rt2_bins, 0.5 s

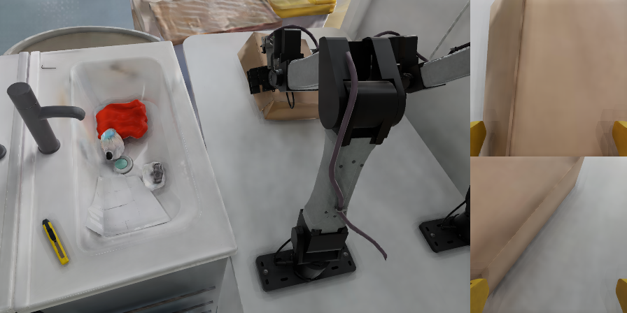R 494 -85 58, 73 42 -55, 48 -88 -3, 94. L 486 125 82, 74 -20 -64, -7 -97 22, 94. Camera -169 448 670, 56 -21 -80, -23 -97 9

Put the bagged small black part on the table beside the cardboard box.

0 117 127 167 125 133 140 0 118 135 160 129 135 125 45
